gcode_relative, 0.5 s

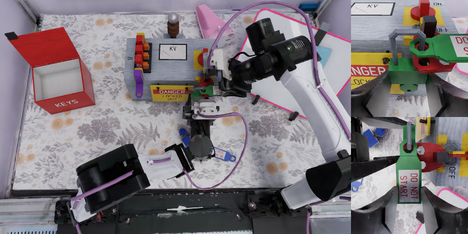R 323 -119 220, 5 64 -77, 100 -2 5, 33. L 323 -53 158, 100 -3 4, -3 -100 0, 42. Camera 22 27 893, 31 -1 -95, -3 -100 0

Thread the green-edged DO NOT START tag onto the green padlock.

T1 G91 G1 X-0.7 Y-3.9 Z-1.9 A0.0 B0.0 C0.0 S22.6
T2 G91 G1 X-1.3 Y-3.8 Z-2.2 A0.0 B0.0 C0.0 S30.3
